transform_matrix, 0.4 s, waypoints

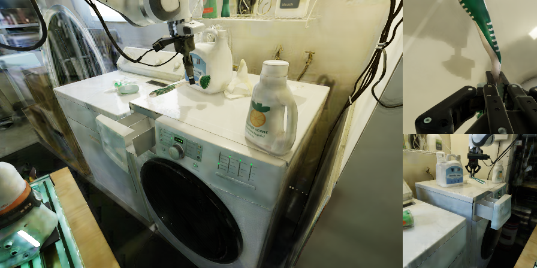R 651 19 92, 10 -9 -99, 63 78 -1, 11. Camera 162 -583 352, 55 62 -56, 74 -68 -3
matrix: -0.771 0.629 0.100 0.651 0.623 0.777 -0.092 0.019 -0.136 -0.009 -0.991 0.092; gripper: 0.011

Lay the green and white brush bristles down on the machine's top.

matrix: -0.722 0.612 0.322 0.638 0.691 0.654 0.308 0.047 -0.022 0.445 -0.895 0.089; gripper: 0.000
